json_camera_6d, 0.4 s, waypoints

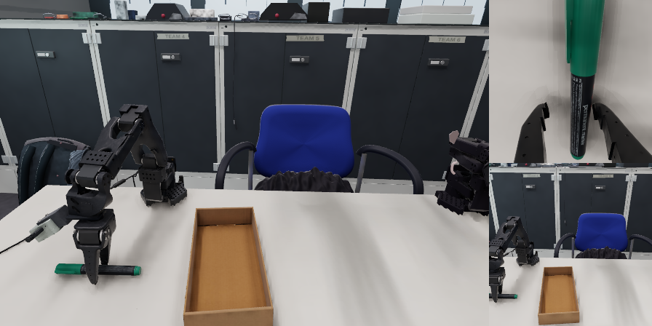R -239 174 506, -3 95 31, -1 -31 95, 32. Camera 387, 1 -91 -41
{"arm": {"position": [-0.239, 0.174, 0.506], "rotation": [-0.999, -0.026, -0.023, -0.014, -0.314, 0.949], "gripper": 0.032}}

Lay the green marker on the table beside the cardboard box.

{"arm": {"position": [-0.238, 0.177, 0.509], "rotation": [-1.000, -0.028, -0.015, -0.005, -0.316, 0.949], "gripper": 0.000}}
